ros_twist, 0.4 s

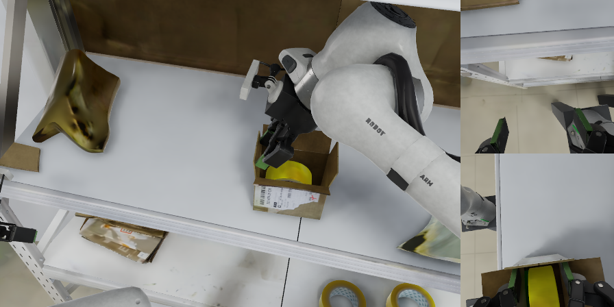R 307 12 556, 1 45 -89, 100 -1 0, 57. L 146 505 393, 46 -3 -89, -2 -100 2, 88. Camera -235 -14 1143, 67 11 -74, 16 -99 0

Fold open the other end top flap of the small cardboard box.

right_twist: {linear: {x: -0.002, y: -0.081, z: -0.010}, angular: {x: 0.18, y: 0.00, z: 0.00}}
right_gripper: {position: 0.057}
left_twist: {linear: {x: 0.000, y: 0.000, z: 0.000}, angular: {x: 0.00, y: 0.00, z: 0.00}}
left_gripper: {position: 0.088}
